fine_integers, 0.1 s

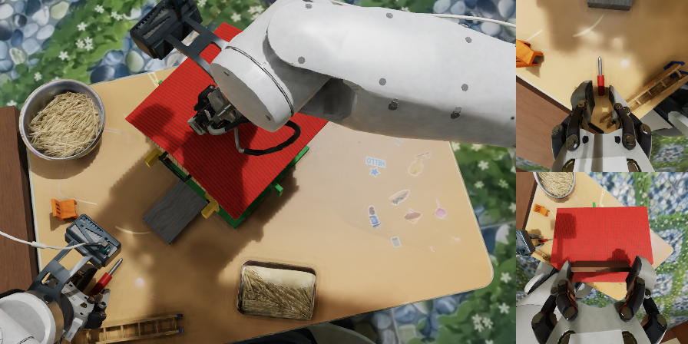R 440 7 238, 27 21 -94, 63 -78 0, 98. L 264 226 17, 29 -29 -91, -71 -70 0, 25. Camera 164 8 949, 25 -4 -97, -14 -99 0
44007,660,23837,-28154,-9951,-5012,9799,26422,22588,1739,26959,-11211,5792,2486

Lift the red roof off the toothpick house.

44072,905,28185,-28085,-9891,-5049,7052,26425,22592,1750,26955,-11213,5801,2626
